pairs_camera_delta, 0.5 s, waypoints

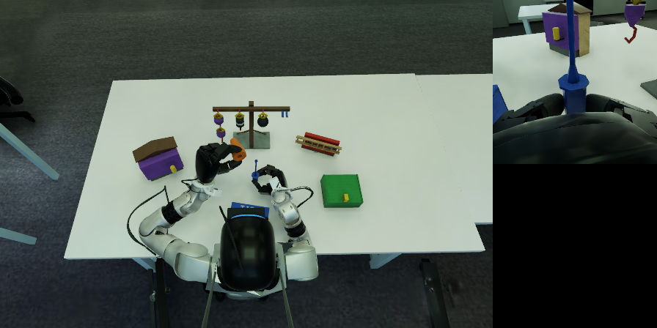R 32 52 1015, -93 -15 35, 31 -82 48, 18, tips -28 74 127, -28 99 122, -56 44 53. L -21 -25 816, 94 -24 24, 4 -61 -79, 37, tips 25 60 123, 30 109 125, 53 41 49. Camera 995, -2 -48 -88

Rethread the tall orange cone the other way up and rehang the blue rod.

R: position x=+1 y=+0 z=+1 rotation rx=-0.1 ry=-0.2 rz=+0.2 grip=-18 thumb thumb_x=+0 thumb_y=+0 thumb_z=+0 index index_x=+0 index_y=+0 index_z=+0 | L: position x=+11 y=-8 z=+4 rotation rx=+18.3 ry=-15.7 rz=-3.4 grip=-14 index index_x=+0 index_y=+0 index_z=+0
